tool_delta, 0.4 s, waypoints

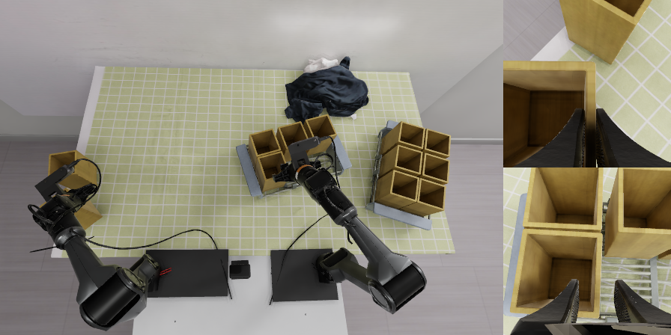R 148 793 302, -18 83 53, 94 -1 34, 30. L -502 822 195, -35 87 34, 72 2 69, 6. Camera 982, 4 94 35, 100 -4 0

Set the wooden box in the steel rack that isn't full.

R535455473520508460499 L470592456481509555494
